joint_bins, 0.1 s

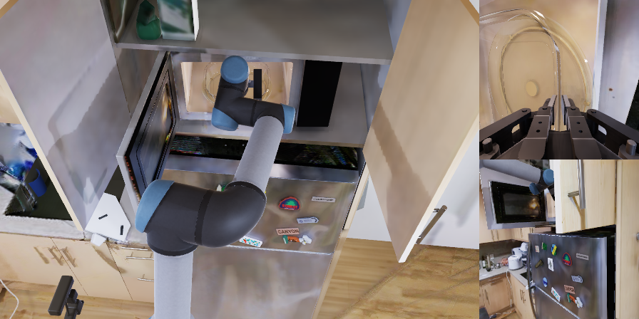R joints -193 -69 78 -131 -83 78, 772 -5 343, 54 1 -84, -84 -2 -54, 8. Camera -326 -48 1336, 64 2 -77, 3 -100 0

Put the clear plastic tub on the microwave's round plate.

128 128 128 128 128 128 97
